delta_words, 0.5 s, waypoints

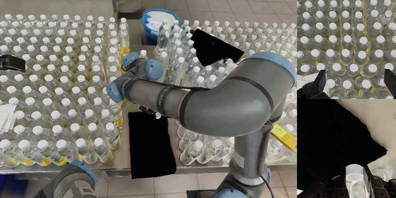R 92 802 439, 43 82 -37, 66 0 75, 28. L -382 421 360, -4 86 51, 100 1 6, 87. Camera 864, 6 84 54, 100 -7 0

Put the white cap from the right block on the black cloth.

R left 6 down 16 near 18 cw 5 tipright 1 close 28
